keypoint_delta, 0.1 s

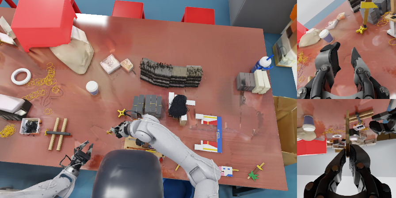R -153 1121 375, -65 73 22, -41 -9 -91, 6. L -301 1225 330, 42 10 90, 77 48 -41, 19. Camera 1396, 1 90 44, 100 -1 0

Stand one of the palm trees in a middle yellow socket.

R518491508515515484522518493 L500500500503503499496499502
